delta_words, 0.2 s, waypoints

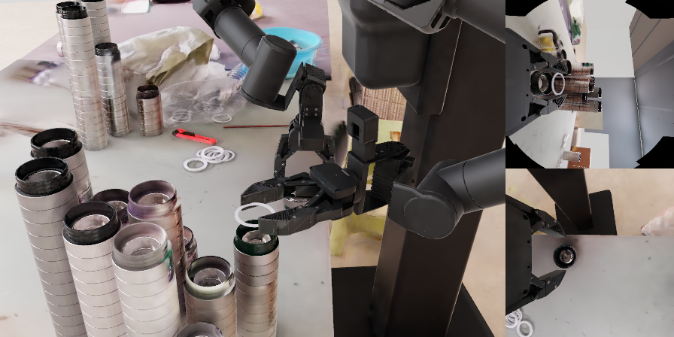R 109 639 951, 0 100 0, -100 0 5, 83. L 4 440 590, -90 0 -43, -43 0 90, 56. Camera 695, 0 53 85, 100 -1 0

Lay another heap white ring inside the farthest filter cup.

R left 2 down 4 tipaway 0 open 1 L right 1 down 2 close 6
